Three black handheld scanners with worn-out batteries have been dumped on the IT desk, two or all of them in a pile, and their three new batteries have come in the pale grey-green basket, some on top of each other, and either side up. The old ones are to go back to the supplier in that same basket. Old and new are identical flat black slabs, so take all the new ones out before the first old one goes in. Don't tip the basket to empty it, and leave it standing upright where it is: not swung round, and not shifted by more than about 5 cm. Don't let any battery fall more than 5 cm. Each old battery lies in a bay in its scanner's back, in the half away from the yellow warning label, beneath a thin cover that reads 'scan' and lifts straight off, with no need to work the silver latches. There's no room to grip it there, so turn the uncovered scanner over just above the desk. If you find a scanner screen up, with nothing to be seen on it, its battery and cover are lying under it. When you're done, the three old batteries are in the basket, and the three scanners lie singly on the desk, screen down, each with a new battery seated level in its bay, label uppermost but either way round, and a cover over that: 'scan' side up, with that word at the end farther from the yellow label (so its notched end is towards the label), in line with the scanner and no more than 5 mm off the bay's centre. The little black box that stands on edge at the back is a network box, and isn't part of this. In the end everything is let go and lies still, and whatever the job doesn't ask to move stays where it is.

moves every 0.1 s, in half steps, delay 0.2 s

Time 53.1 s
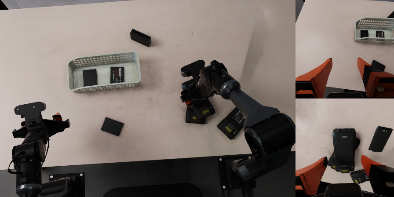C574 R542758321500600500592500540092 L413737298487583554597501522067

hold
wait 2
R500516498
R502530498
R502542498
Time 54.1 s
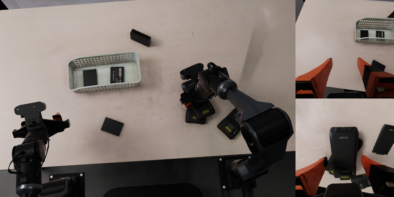C574 R543766320500600500592500540092 L413737298487583554597501522067

R498504500
hold
hold
hold
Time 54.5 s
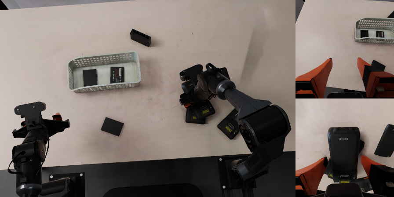C574 R543767320500600500592500540092 L413737298487583554597501522067

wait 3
R500500500502500500460
R500500500502500500460
R500500500500500500471
R500498502500500500480
R500498502500500500480
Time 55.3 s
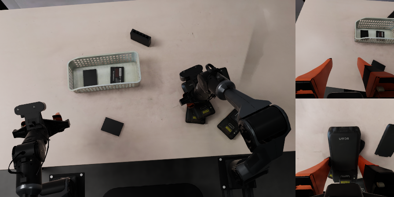C574 R542767320500600500592500540070 L413737298487583554597501522067

R500498502500500500480
R502478500
R502458500
R498428504502502500490
R491402509502504500490
R453420536504526502490
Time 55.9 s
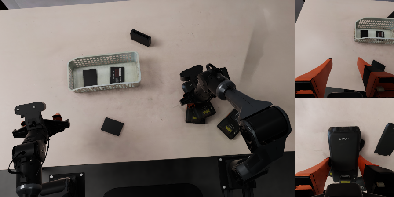C574 R543764319500600499592500540070 L413737298487583554597501522067

R419446558502544502490
R390482567502560502490
R378508566500566502490
R387532551500562502490
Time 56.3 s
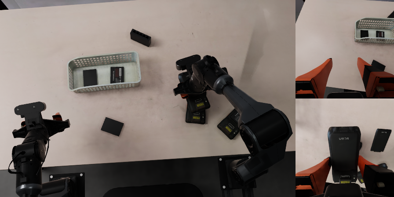C574 R534755326500600500596500527070 L413737298487583554597501522067

R398548540500554502490
R434550525500536502490
R463548515502522502490
R483524511502510502490
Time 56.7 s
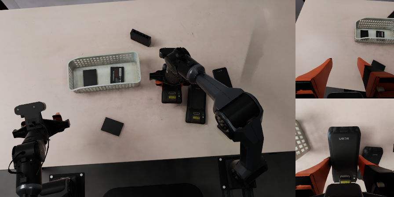C574 R515764334501600499600499492070 L413737298487583554597501522067

R491506511504504502490
R495494510
R495490510
R495490510
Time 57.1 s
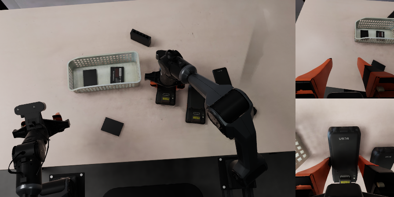C574 R514768334501600499599499489070 L413737298487583554597501522067

R495490508
R495492508
R496492506
R498494506
R498496504
hold
